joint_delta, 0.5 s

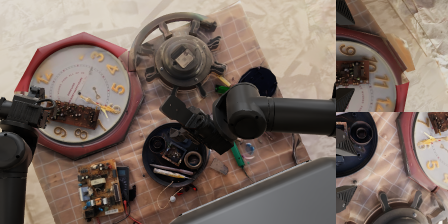R joints -16 -35 62 -109 -73 48 -49, 281 -53 79, 30 17 -94, 53 -85 1, 57. L joints -13 36 -22 -89 108 13 80, 453 344 125, 14 21 -97, 82 -57 0, 108. Camera 166 37 992, 17 -7 -98, -38 -92 0

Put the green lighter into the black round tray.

R406398526505547573703493
